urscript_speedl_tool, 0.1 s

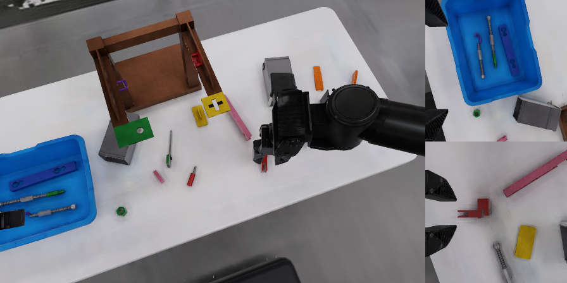R 139 722 224, 1 100 0, 100 -1 -4, 35. L -387 557 62, -2 98 21, 100 1 7, 104. Camera 817, 0 94 35, 100 0 0

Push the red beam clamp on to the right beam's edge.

speedl(in_tool([-0.001, 0.009, 0.056, -0.02, -0.01, 0.01]), a=5) # right
rq_move(173) # right
speedl(in_tool([0.000, 0.000, 0.000, 0.00, 0.00, 0.00]), a=5) # left
rq_move(0) # left
